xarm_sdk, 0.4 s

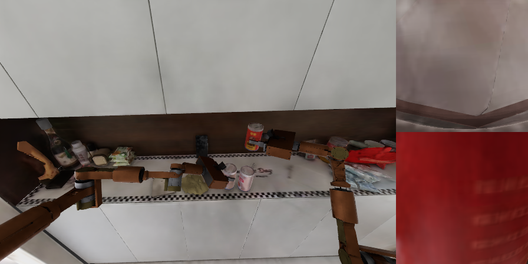R 641 -257 258, 58 80 -14, 81 -59 0, 64. L 573 -133 96, 30 -81 -50, -94 -35 1, 64. Base. Camera 114 3 618, 86 1 -52, 0 -100 -2
right.set_servo_cartesian([641.1, -256.7, 258.4, -179.5, -81.8, 53.3])
right.set_gripper_position(649)
left.set_servo_cartesian([572.7, -133.1, 95.9, 179.0, -59.8, -68.5])
left.set_gripper_position(647)
base.move(0.0, 0.0, 0.0)

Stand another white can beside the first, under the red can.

right.set_servo_cartesian([641.2, -256.7, 258.3, -179.6, -81.8, 53.4])
right.set_gripper_position(594)
left.set_servo_cartesian([568.3, -136.5, 93.6, 179.5, -59.4, -70.6])
left.set_gripper_position(592)
